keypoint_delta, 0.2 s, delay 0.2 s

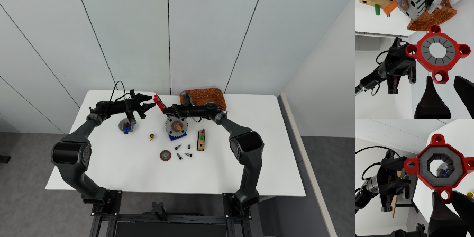R -40 764 511, -93 31 20, 35 91 22, 24. L -117 715 536, 85 31 44, -45 -4 89, 38. Camera 1014, 1 85 52, 100 -2 0

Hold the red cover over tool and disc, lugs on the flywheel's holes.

R500500500509522505492478495 L511504505502500497498500505
